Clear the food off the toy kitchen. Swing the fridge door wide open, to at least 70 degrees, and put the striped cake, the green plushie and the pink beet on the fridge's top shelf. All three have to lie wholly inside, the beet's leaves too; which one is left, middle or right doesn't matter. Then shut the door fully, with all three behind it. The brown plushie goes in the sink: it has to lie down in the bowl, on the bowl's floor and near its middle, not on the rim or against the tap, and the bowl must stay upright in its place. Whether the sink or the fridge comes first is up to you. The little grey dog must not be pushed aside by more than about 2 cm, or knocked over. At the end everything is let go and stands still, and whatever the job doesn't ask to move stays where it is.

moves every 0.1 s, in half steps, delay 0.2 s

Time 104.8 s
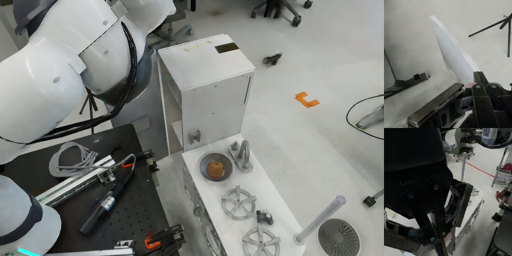C552 R443637461448586503500496600000e461561341

R474566553489504521500
R491590528489504516500
R507596496491502508500
R516592476493500500500
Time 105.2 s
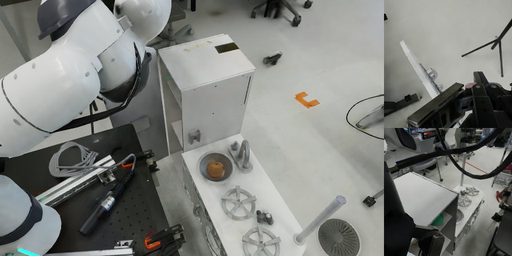C552 R434643475438578504501496600000e458573354

R529568452498498489500
R538546431501494478500
R547530411504490472500
R554518400504488465500
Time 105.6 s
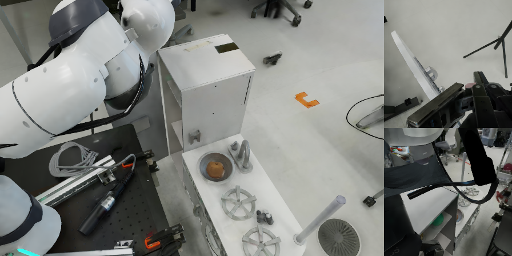C552 R436653473438578504502497600000e460576353

R560514398507486461500
R566516400508486458500
R581522398506484456500
R591524403506484456500
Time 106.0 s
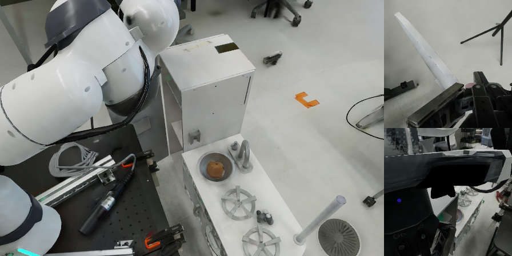C552 R443652465449586508497489599000e464570343

R599524412506482456500
R602524425508482458500
R599524440509482460500
R595522452510484462500e489456462
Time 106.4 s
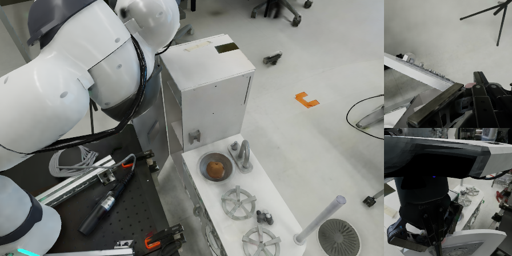C552 R454652457464592513488482598000e465562334

R584520466508488467500e489466474
R575518474504490472500
R563516481499492479500
R552514485498496485500
